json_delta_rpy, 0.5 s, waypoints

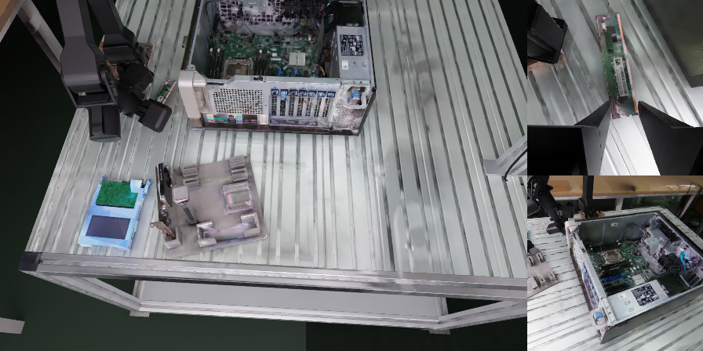R 136 -68 41, -10 41 -91, 98 21 -1, 29. Camera 710 -277 749, -31 34 -89, 74 67 0

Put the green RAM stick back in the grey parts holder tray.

{"arm": {"position": {"x": 138.0, "y": -112.8, "z": 104.3}, "rotation": {"roll": -16.5, "pitch": -3.3, "yaw": -17.3}, "grip": 0.28}}
